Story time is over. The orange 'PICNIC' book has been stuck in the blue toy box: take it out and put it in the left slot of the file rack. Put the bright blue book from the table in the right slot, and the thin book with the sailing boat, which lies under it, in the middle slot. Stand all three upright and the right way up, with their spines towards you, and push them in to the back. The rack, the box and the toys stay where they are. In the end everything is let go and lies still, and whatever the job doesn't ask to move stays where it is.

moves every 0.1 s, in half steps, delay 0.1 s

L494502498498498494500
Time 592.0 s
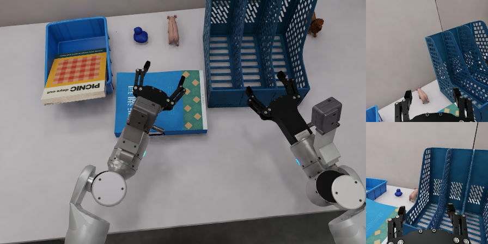C564 R542640341455492589589494545073e598650211 L490636346535492593592521467073e437651209

L488504495497496488500
L475506490492490475500
L465510487489486463500
L453516482486482453500
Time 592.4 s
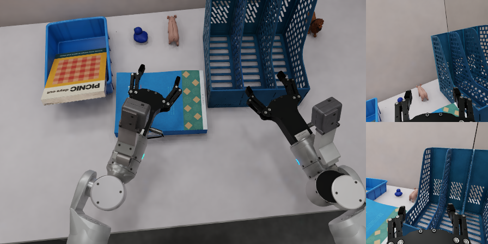C564 R542640341455492589589494545073e598650211 L486637345530491595595507471073e440653206

L448518478484480447500
L444518477484480445500
L444520477482478444500
L444520477482478444500
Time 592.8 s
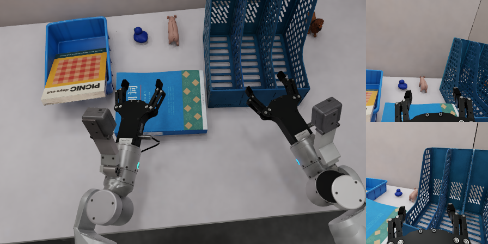C564 R542640341455492589589494545073e598650211 L475640341513494599594468486073e448656197

L446516476484480445500
L444518477484478445500e528502472
L444518477484478445500e518500479
L446516478484480447500
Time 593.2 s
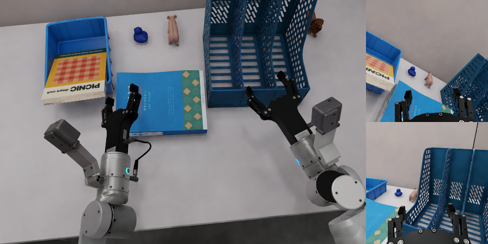C564 R542640341455492589589494545073e598650211 L464645336497504600573432505073e457657191

L444514477484480447500
L441516479484478447500e514500495
L441520481484478447500e500500500
L439522487486480449491
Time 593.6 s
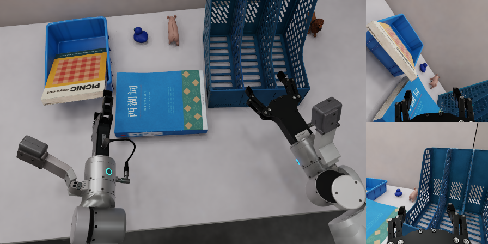C564 R542640341455492589589494545073e598650211 L453649332487520597538411524073e462657189

L437524491488480449491
L438530499489482457483e488500519
L443532506491486465488e464500521
L457524507492490479489
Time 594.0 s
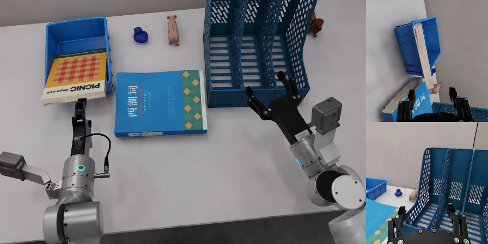C564 R542640341455492589589494545073e598650211 L442656331485534593502406535058e463657191

L474514504495494488495
L488504503498498494500e476500502
L494502502e474500498
hold
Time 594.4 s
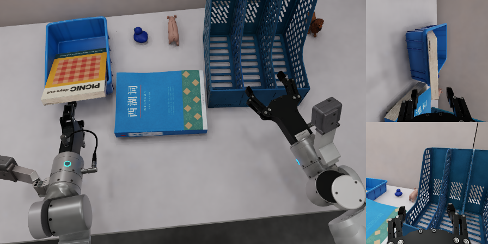C564 R542640341455492589589494545073e598650211 L437658331484538591493408538051e459657194

hold
hold
hold
L495504514
L490508527
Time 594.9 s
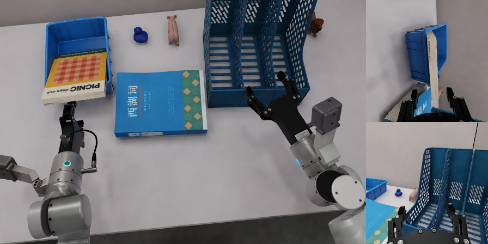C564 R542640341455492589589494545073e598650211 L437658332484539591493408538051e457657195

L482516553502498500500
L474522570e461490559
L478524569e459488557
L483520559
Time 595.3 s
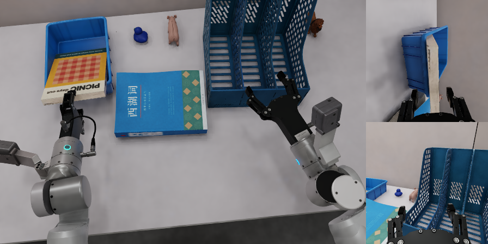C564 R542640341455492589589494545073e598650211 L433662342484538591492407537051e454656203

L494516546
L495512534
L499506518500500502460
L502502506500500502460e490498505
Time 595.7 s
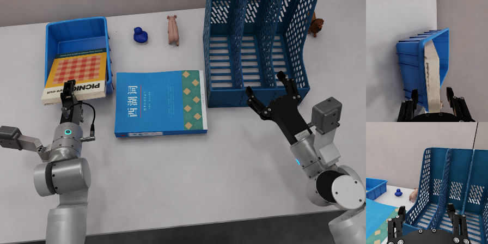C564 R542640341455492589589494545073e598650211 L431665350483538591493407537045e451654210

L502498502500500500461e490498499
L500498500500500500480
L500500500500500500484
L500500500500500500484
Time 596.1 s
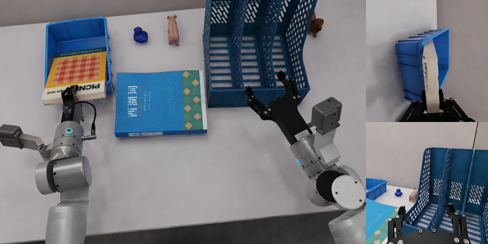C564 R542640341455492589589494545073e598650211 L432665351483538591493408538017e450654211

L500500500500500500484
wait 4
R491502493502500494500 L500486498
R481502486507500491500 L500474496
R457504466514498481500 L501442490
R440508453518500471500 L499412486
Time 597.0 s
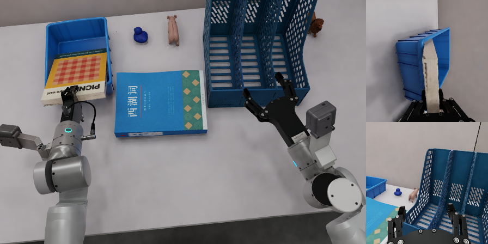C564 R540640340455491589589487544073e598650210 L432664350483540590493408539017e449654211

R426512442519498465493 L501394484506502502490
R423512440521498464493 L501392482506504502490
R423512440521498464492 L516410471508518505490
R421514440521498466500 L531428458510530505490
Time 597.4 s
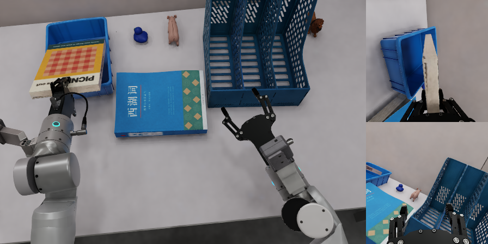C564 R526641329453489588582458539066e598650207 L434647345487539591495408539017e446653209

R421512440521498466495 L547462440509542507490
R421512440521498464500 L556480430509552511490
R423512440521498464494 L560490425509558511490
R422510442521498464500 L558490422509558511490
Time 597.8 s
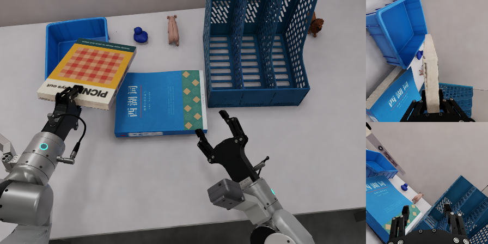C564 R511643317450488586566431530060e596651207 L446641334517534592511406533017e438653199

R422510442521498466494 L556490424509554511490
R422508442521498466500 L556492428509554511490
R430510448519498467500 L547492442509546509490
R436508453516498471500 L536494453506536506490
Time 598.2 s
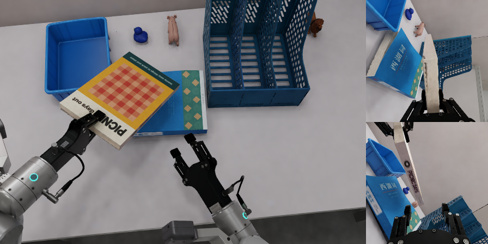C564 R496645306446489584546413517054e593652208 L459640318550532580529406519017e427649189

R454506468512498481500 L522494470504524502490
R470504480507498489500 L515490483504514500490
R489502493504500494500 L504492494502506500490
R494500496 L502492498
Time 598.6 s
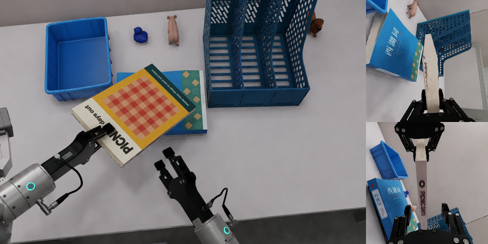C564 R489646300444489582534407511054e591652210 L463640313561532572534407512017e422646187

L502492500
L502490500
L502490500
L502490500
L502492500
L500494500
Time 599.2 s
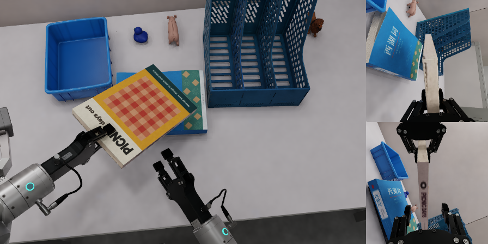C564 R488646300444489582534406510054e590652210 L464640312562532572534407512017e422646188

L500496500
hold
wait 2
R493500511
R486498521498500500500
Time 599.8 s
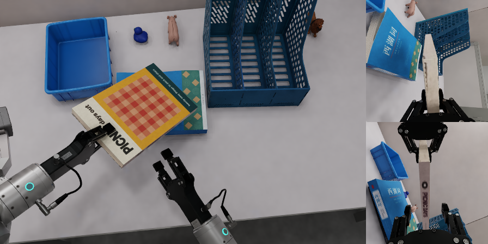C564 R488646300444489582534406510054e590652210 L464639312562531572534407512017e422646188

R477496538496502500500
R470494552
R469492556
R472494552
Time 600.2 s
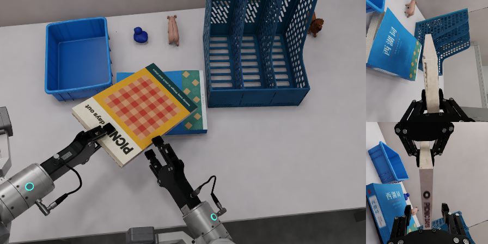C564 R483645307445491583533406511054e584653215 L464639312562531572534407511017e422646188

R479494538
R484496527
R493498513498500502460
R500500506498500502460e501498512
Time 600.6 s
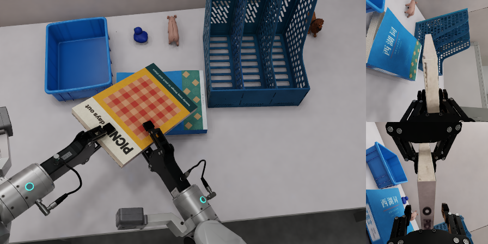C564 R478644314445490583534406511048e579653220 L464639312562531572534407511017e422646188

R502500502500500500460e505498510
R500500502502500498478
R500500500500500500484
R500502500500500500484
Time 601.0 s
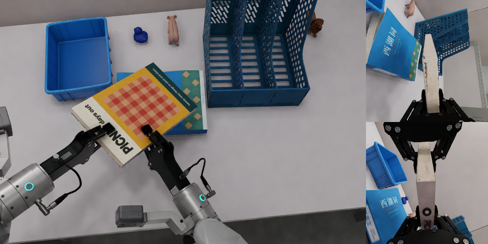C564 R478644315445490583534407511018e579653222 L464639312562531572534407511017e422646188

R500502500500500500484
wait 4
L500500500500500500534
L500500500500500500534
L500502500500500500528
R500490500 L498506502500500500509
R500490500 L498506502
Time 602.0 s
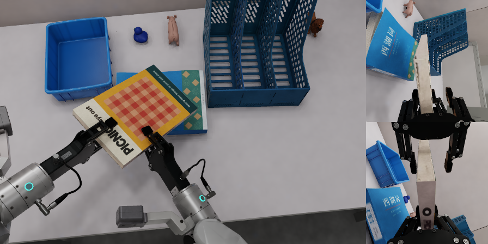C564 R478646315445491583533407512018e579653221 L464638312563530572533406510049e422646188

R500492500 L498504500
R500494500
R511494511500502502490 L491498491
R521492520 L483494481
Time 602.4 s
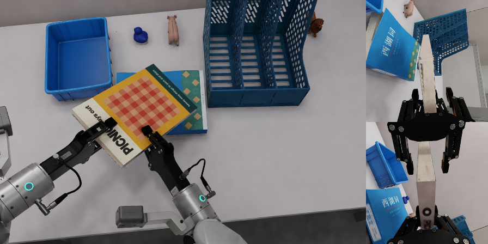C564 R479645315445491583534407512018e579653221 L464638312563530572533406511049e421645187

R546484524490510521490 L465486461
R566474523483516541490 L450480446500500504500
R577472518478520550490 L442484447507504513500
R579472518476522554490e491506459 L445488456512510521500
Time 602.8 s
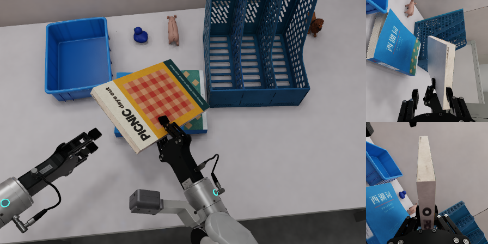C564 R489641319454488588552416516018e579654217 L457635304563530572535407509049e418642180

R581470516476522554490e489504465 L447494466514514525500e466466477
R579468516478522552490 L448496474518516528500e465468487
R581470516476524554490 L452502478518520531500
R581472516475524556490 L453502480519520534500
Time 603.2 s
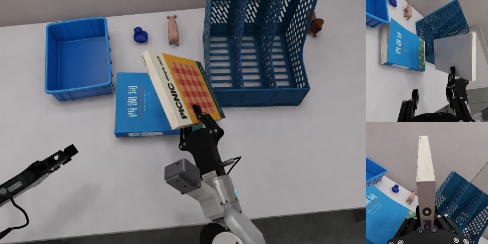C564 R505635323473491596582446518018e575655209 L447634297565535568552415493049e413637176

R581470516476522554490e479500486 L453494486522520532500
R579472516478522552490e486500501 L457496485522522532500e445438486
R565468515485518541490 L457502483519522534500e436416475
R553472512487514537490 L457506481519522536500
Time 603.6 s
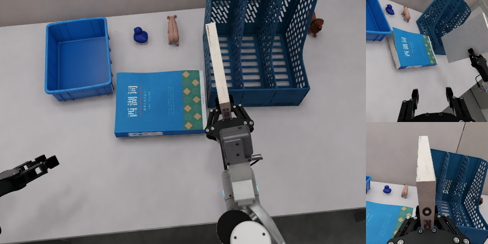C564 R521630326491501600598483509018e570655206 L438633294566539564568433471049e407630176

R536484507490510525490e493500509 L455510480519522536500
R524492504493506515490e512502521 L455508480519522534500
R506490502 L459506483518518529500e477446490
R500492502 L465504485516516527500
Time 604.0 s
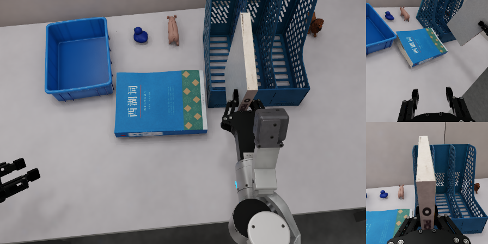C564 R528628328497507600600500503018e568655207 L430634290565546560576457451049e398616173

Re528500522 L477506488509512519500
Re538500529 L485502493505506510500
R494494500 L492500497504502506500
R494496500
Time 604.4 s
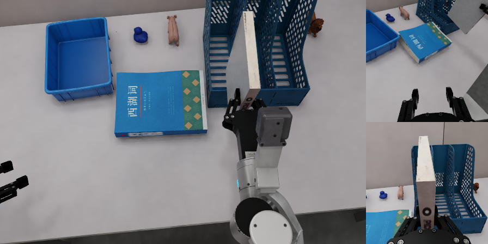C564 R528627328497507600600500503018e572655210 L425635289563550559577470443049e396611172

hold
hold
hold
hold
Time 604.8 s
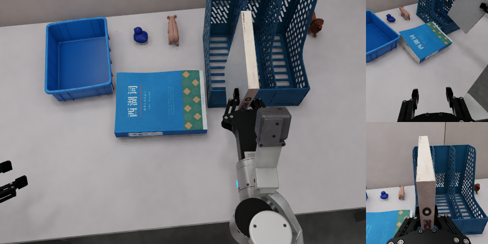C564 R528627328497507600600500503018e572655210 L425635289563550559577471443049e396611171

hold
hold
hold
R499498512
R498498524496500500490
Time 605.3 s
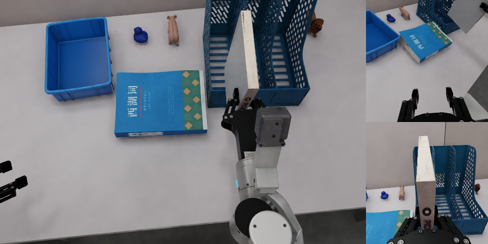C564 R527627328497507600600500503018e572654212 L425635289563550559577471443049e396611171

R500496554490502499490
R500492578488502499490e493486592
R500486604488502499490e497474618
R502482621490502495490
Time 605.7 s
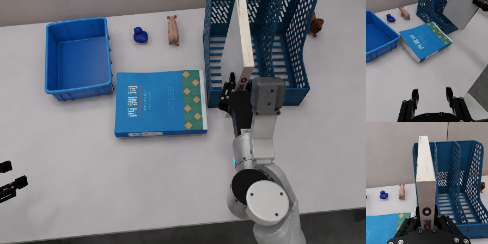C564 R526627340496515599600501503018e569652223 L425635289563550559577471443049e396611171

R502488625494502498490
R500496624496500500490
R502520606e511454583
R503536589e521460568
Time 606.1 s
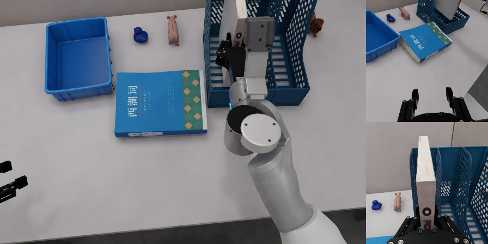C564 R526627363496519598600500504018e566645243 L425635289563550559577471443049e396611171

R505562569
R500574556
R500582548
R500578544e498476530
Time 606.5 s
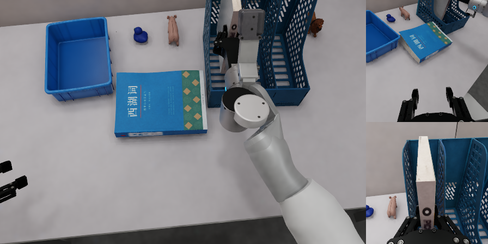C564 R526639377497519598600500503018e568640251 L425635289563550559577471443049e396611171

R499560534e502476528
R502544524
R501526516
R499520512
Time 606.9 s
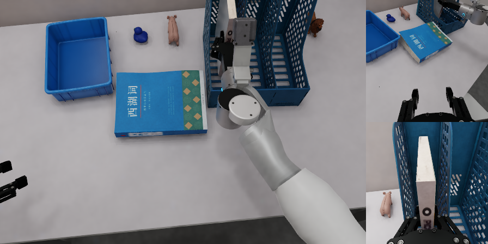C564 R526650383497519598600500503018e568636255 L425635289563550559577471443049e396611171

R498508506
R498504502e505492508
Re507494507
hold
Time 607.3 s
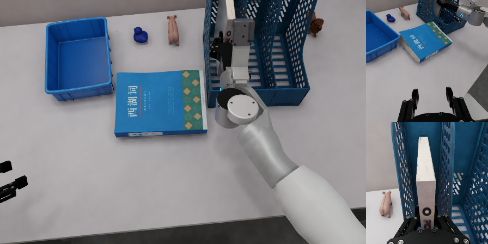C564 R525651384497519598600500503018e567635257 L425635289563550559577471443049e396611171

R504504500
R504504500
R504504500
R504504500
R502504500
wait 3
R502502500500502500518
R502502500500502500518
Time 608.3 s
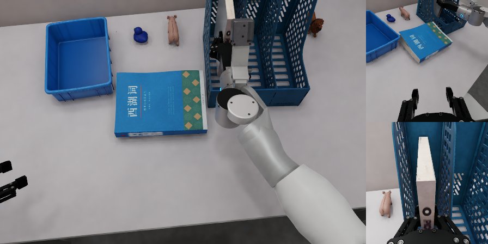C564 R526651384497519598600500503018e568635257 L425635289563550559577471443049e396611171

R498502498498500500515
R496500498
hold
hold
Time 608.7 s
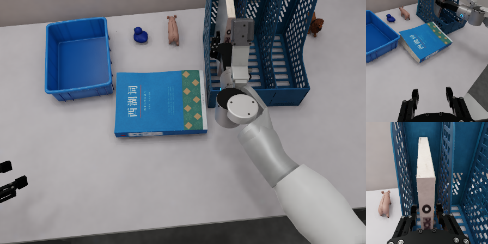C564 R526651384498519598600499503034e568635257 L425635289563550559577471443049e396611171

hold
R499498488
R500494476
R502486448
R502480426
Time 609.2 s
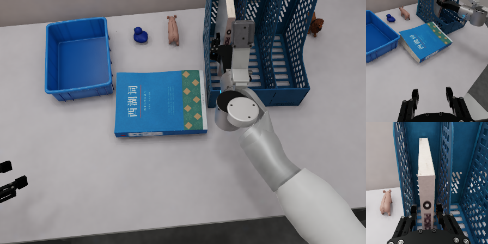C564 R526650381498519598600499502034e570637255 L425635289563550559577471443049e396611171

R493480413505492486500e559530461
R487486413508486473500e567520465
R476496418512476449500
R468502423515470433505
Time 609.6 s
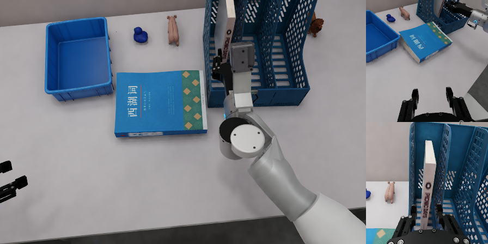C564 R525646365494516599598485508034e581641248 L425635289563550559577471443049e396611171

R464508429518466421508
R461508431520464419506
R461508433518464419506
R461508433518466421500
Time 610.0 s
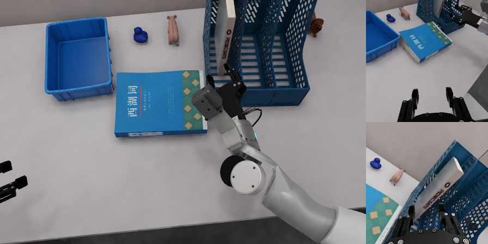C564 R518647351478510597571434523042e595637248 L425635289563550559577471443049e396611171

R457512434516468427506
R455518436513472433500
R449524438509478443500
R445532439504482448500
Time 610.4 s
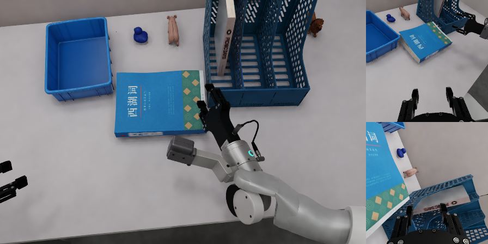C564 R510651338465516592524406525048e601629254 L425635289563550559577471443049e396611171

R433546440497490464500
R424554442492500473500e425526512
R416570443485508483500
R416580443483514491500
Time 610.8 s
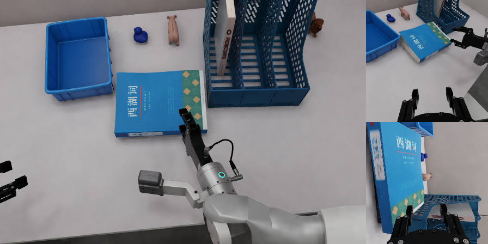C564 R496660326467528590499404529048e592629258 L425635289563550559577471443049e396611171

R439580463486510495500
R465584481486510499500
R488554503494506498500
R496534506
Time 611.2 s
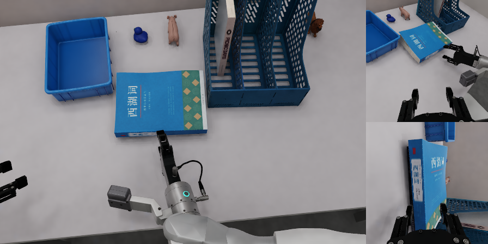C564 R485674320474536590498407537048e576640251 L425635289563550559577471443049e396611171

R502514506
R502506502
hold
hold
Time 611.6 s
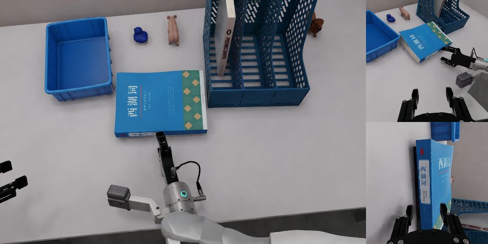C564 R485677321475537590498407537048e574641250 L425635289563550559577471443049e396611171

R501504510
R500508520
R499508534
R499508542500504500500
R499504542
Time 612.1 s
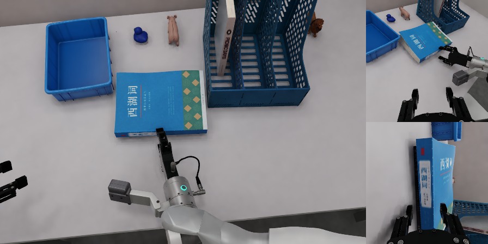C564 R485679326475537589498407538048e573640251 L425635289563550559577471443049e396611171

R497502536
R500500530
R502500524
R501500514500500500460
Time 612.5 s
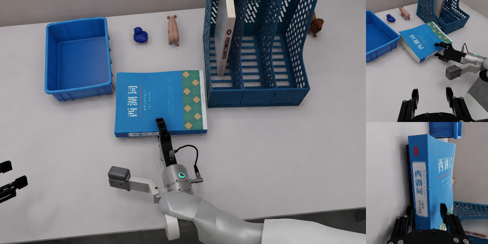C564 R484680332476537590499407538048e570639252 L425635289563550559577471443049e396611171

R502500506500500500460e500504494
R502494504502500500463e500506494
R502496502502500500463
R502496502502500500464
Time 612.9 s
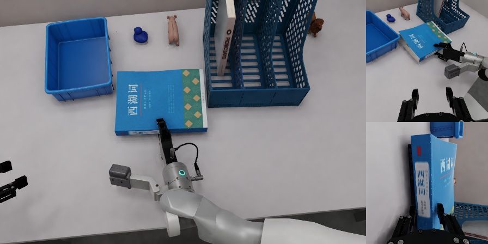C564 R484681333476537589498408538038e570639252 L425635289563550559577471443049e396611171

R502496504
R500496502
R500496502
R500496502
R500496502
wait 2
